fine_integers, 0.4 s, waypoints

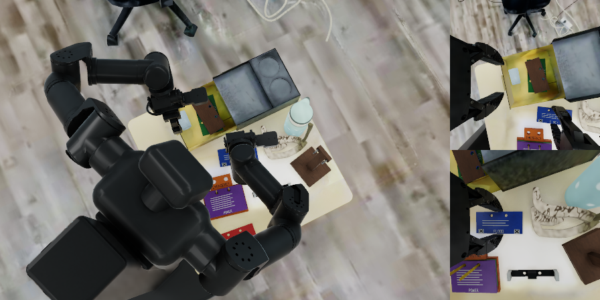R 316 15 10, 0 0 -100, -60 -80 0, 64. L 246 251 107, 4 -3 -100, -54 -84 0, 77. Camera 9 -213 1981, 14 14 -98, 69 -72 0
31613,1539,1032,29761,-9908,10,6401,24644,25058,10711,29995,-8827,751,7733

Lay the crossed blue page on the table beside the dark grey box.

31610,1547,1030,29766,-9910,-3,7615,24647,25045,10719,29990,-8818,755,7838
